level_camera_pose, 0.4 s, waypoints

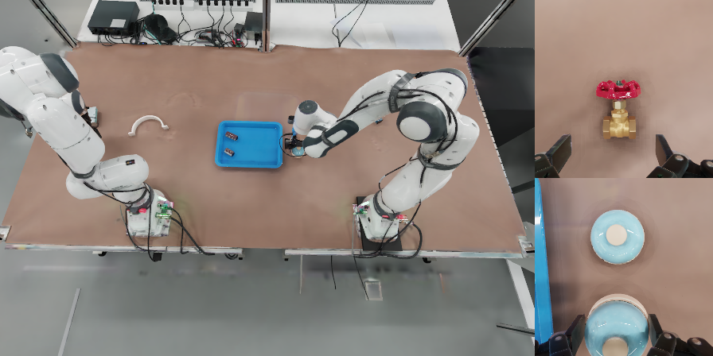R 166 1121 585, 2 100 -1, 100 -2 -2, 65. L -859 1126 645, -13 95 -28, -88 2 48, 83. Camera 1170, 1 93 37, 100 -1 0
R542780396502600499600498498065 L285781411487595472412502548083

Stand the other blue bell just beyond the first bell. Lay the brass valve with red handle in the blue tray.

R543787396500600500600500499025 L284786411485595473412500547084
